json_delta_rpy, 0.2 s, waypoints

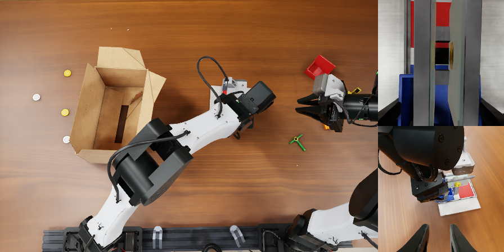R 300 -245 200, 25 78 -57, 95 -31 0, 20. L 341 -103 31, 38 -8 -92, -7 -100 5, 60. Camera 32 32 908, 30 -1 -95, -2 -100 0

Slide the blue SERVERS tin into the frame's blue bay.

{"right": {"position": {"x": 0.3, "y": 0.1, "z": 0.2}, "grip": 0.21}, "left": {"position": {"x": 13.7, "y": 2.6, "z": -7.3}, "rotation": {"roll": -0.1, "pitch": -1.9, "yaw": 0.1}, "grip": 0.52}}
